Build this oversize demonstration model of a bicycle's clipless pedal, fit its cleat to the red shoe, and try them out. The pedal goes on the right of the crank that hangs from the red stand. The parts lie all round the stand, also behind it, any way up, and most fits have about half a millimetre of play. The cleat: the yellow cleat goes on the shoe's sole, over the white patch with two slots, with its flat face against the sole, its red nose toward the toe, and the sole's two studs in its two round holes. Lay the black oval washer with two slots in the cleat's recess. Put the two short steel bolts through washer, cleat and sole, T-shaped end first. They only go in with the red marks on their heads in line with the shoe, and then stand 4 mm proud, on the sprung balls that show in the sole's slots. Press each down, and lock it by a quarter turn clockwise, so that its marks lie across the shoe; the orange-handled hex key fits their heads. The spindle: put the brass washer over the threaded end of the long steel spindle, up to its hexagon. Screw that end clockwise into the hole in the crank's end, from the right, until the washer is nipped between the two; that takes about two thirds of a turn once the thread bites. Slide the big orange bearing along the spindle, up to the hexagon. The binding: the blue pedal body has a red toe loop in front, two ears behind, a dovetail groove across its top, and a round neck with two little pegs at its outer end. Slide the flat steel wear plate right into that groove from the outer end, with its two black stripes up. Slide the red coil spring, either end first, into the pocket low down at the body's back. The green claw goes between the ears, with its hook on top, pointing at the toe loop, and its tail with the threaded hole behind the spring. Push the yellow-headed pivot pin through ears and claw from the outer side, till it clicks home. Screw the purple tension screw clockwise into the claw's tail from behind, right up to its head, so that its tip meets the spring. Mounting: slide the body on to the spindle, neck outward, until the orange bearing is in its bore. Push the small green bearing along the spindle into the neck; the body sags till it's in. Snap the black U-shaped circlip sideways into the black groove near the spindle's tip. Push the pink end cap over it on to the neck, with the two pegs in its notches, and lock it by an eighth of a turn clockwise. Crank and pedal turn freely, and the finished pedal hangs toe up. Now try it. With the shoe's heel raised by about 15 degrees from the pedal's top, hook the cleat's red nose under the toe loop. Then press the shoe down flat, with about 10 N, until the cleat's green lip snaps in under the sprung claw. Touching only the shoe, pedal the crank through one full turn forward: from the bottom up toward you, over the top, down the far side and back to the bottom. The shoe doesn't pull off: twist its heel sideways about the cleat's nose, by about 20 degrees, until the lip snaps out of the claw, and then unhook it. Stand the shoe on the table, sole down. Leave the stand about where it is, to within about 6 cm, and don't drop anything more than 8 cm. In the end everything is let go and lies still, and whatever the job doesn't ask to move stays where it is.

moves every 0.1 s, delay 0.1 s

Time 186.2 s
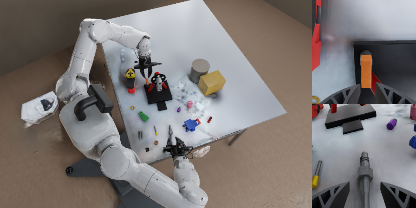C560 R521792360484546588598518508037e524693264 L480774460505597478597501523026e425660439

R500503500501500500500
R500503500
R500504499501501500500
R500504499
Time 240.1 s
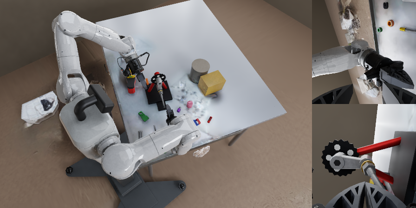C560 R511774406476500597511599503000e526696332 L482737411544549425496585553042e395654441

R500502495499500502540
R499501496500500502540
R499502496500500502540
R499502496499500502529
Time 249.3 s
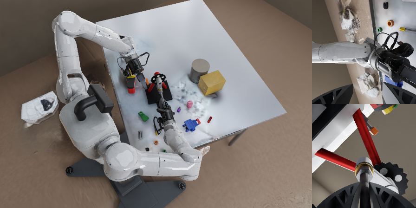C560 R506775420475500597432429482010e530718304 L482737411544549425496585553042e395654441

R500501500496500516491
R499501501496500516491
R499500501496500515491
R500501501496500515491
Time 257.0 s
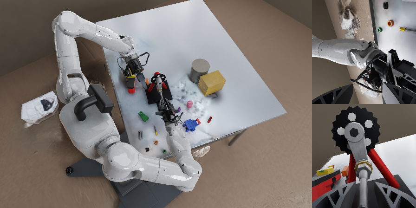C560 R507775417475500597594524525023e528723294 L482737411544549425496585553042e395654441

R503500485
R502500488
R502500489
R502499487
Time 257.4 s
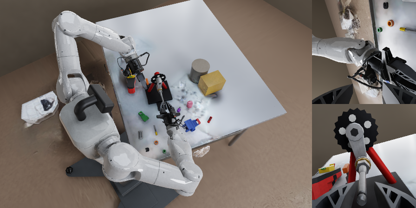C560 R508775412475500597594524525023e528721289 L482737411544549425496585553042e395654441

R503500485
R503500485
R503500486
R502500490
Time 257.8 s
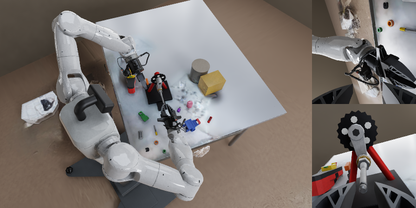C560 R510775406475500597594524525023e528720285 L482737411544549425496585553042e395654441

R502500490
R502500487
R503501485
R502501485
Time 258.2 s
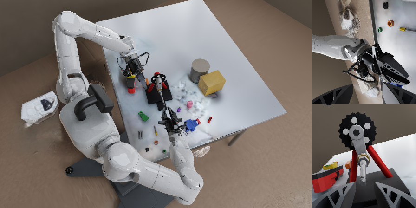C560 R511775401475500597594524525023e528719281 L482737411544549425496585553042e395654441

R503500486
R502500489
R501501488499499499525
R500502486499498498525
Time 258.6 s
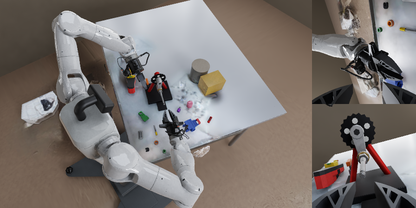C560 R512775396474500597594523525028e527718277 L482737411544549425496585553042e395654441

R502502485498498497514
R502501486498497497500
R502499491
R500502491497496496500
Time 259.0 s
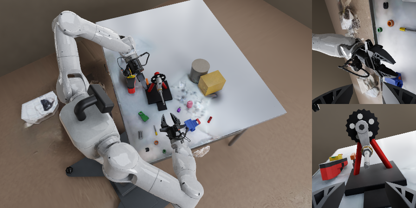C560 R512776391471503596594521528047e526715274 L482737411544549425496585553042e395654441

R497504488495493493500
R498503489496493493500
R497504489495493493500
R496505488493491491500
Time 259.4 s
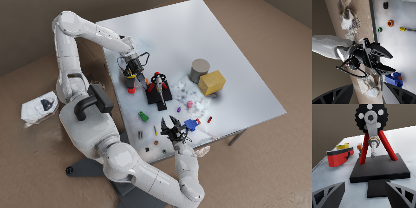C560 R511778386463512592592515535047e526713271 L482737411544549425496585553042e395654441

R497502490495492493500
R498502490496493493500
R496506488494491491500
R497504490495492493500
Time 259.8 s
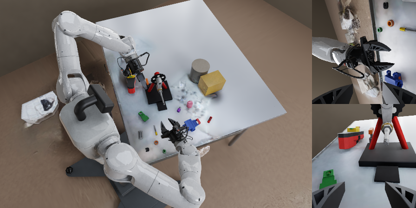C560 R509780381454525585589508545047e526709270 L482737411544549425496585553042e395654441

R497502491495493493500
R496505488494491491500
R497502490495492493500
R497503490495493493500
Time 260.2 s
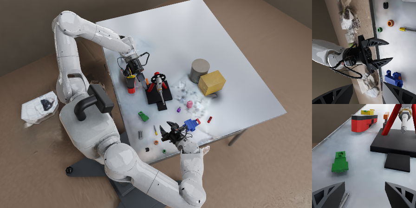C560 R508782377448537577583503555047e526706269 L482737411544549425496585553042e395654441

R496505488494491491500
R497504490495492493500
R497503491495493493500
R496505488494491491500
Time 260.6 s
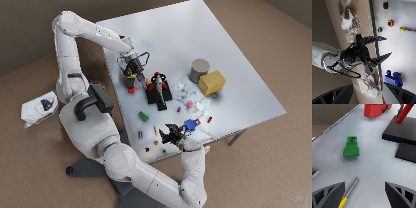C560 R507784372444549567577499564047e526704268 L482737411544549425496585553042e395654441

R496502490495492493500
R497503490495492493500
R496505488494491491500
R496503491495492493500
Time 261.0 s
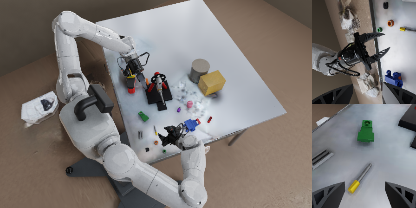C560 R505786367443561555568497573047e526702268 L482737411544549425496585553042e395654441

R496502492496493494500
R497504491495493493500
R496504491495492493500
R496502494497494495500
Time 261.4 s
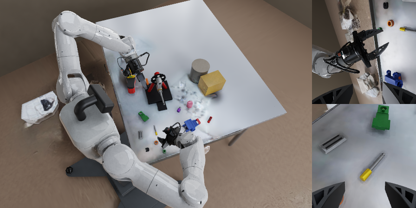C560 R504788363445570544560496580047e527700269 L482737411544549425496585553042e395654441

R497502495497495496500
R497503494497495496500
R497502495497495495500
R497502494497495496500
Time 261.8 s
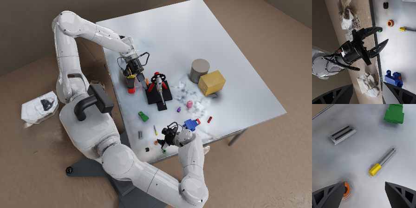C560 R503789360446576537553497584047e527699270 L482737411544549425496585553042e395654441

R498501495498495497500
R499501496498496497500
R499501497498497497500
R498502497498497497500
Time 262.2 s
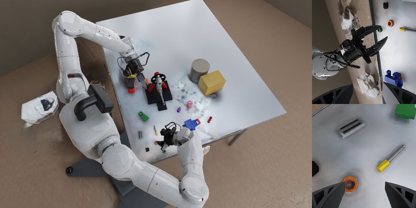C560 R502790358448579531549497587047e527698271 L482737411544549425496585553042e395654441

R498502497498497497500
R498501497499497497500
R499501497499497498500
R499501497498497498500
